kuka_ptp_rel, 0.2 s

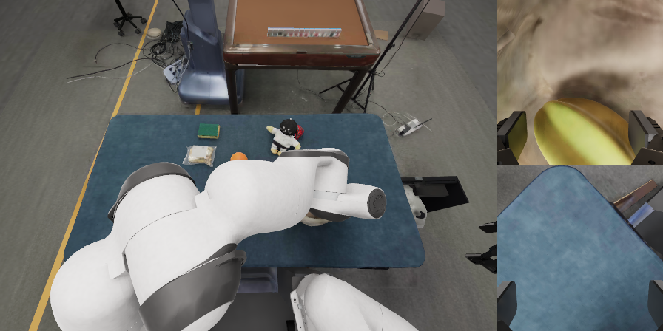R joints -31 -41 -26 -147 -18 108 42, 164 -565 323, 0 0 -100, -73 68 1, 85. L joints -38 30 -24 -112 47 127 -33, 357 -234 84, 34 23 -91, -92 29 -27, 66. Camera 133 -16 848, 41 2 -91, 1 -100 -1

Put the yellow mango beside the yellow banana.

L: PTP_REL {A1 -1.39, A2 0.62, A3 1.16, A4 1.00, A5 0.72, A6 -1.37, A7 -6.28}
L: GRIP(67.2)
